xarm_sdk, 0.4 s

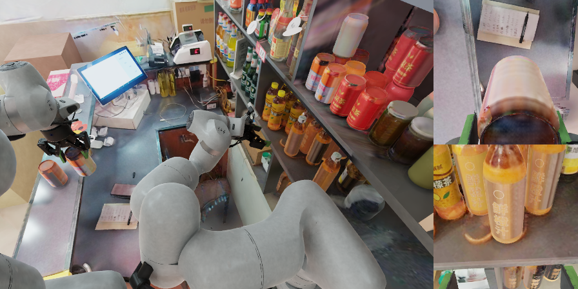R 477 -366 449, 0 -89 -46, -100 -2 3, 88. L 495 343 514, 1 0 -100, -1 -100 0, 65. Camera -129 6 1144, 65 -18 -74, -26 -97 0
right.set_servo_cartesian([477.1, -365.5, 449.3, 176.8, -62.7, -86.2])
right.set_gripper_position(850)
left.set_servo_cartesian([495.2, 343.3, 513.8, 179.8, -0.6, -0.7])
left.set_gripper_position(629)

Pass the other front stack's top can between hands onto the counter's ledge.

right.set_servo_cartesian([480.3, -408.8, 438.0, 178.9, -63.1, -89.0])
left.set_servo_cartesian([489.6, 446.0, 447.3, 179.9, 0.1, -0.6])
left.set_gripper_position(440)
